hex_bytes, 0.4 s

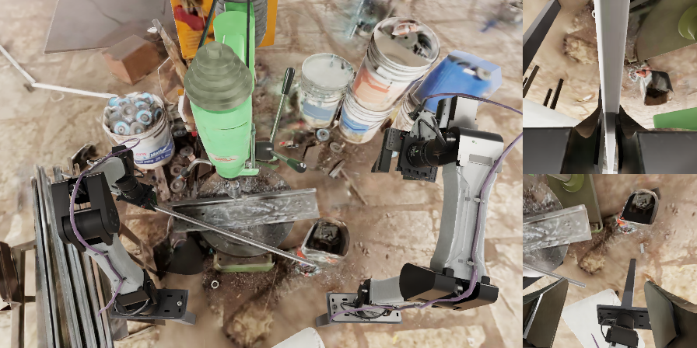R 340 613 377, -12 86 50, 97 20 -11, 83. L -351 918 405, 1 100 -2, 34 1 94, 9. Camera 933, 2 86 51, 100 -2 0

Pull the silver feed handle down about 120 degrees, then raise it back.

8036137C7A437F7ADE13CA7475E7F77FE7FE640FFF
